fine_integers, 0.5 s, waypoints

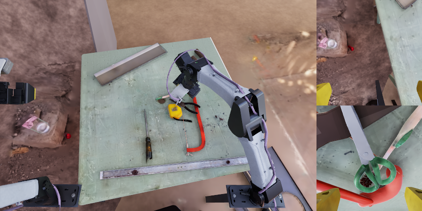R 474 -150 54, 27 3 -96, 62 76 20, 69. L 278 441 313, 48 1 -88, -1 -100 -1, 94. Camera -26 -18 782, 49 0 -87, 0 -100 0
47394,-15008,5447,10014,27112,1777,6938,27832,44146,31277,-30320,179,-7763,9440

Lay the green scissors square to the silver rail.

48289,-14741,2765,9874,26888,1529,7027,27839,44147,31294,-30317,177,-7776,9440
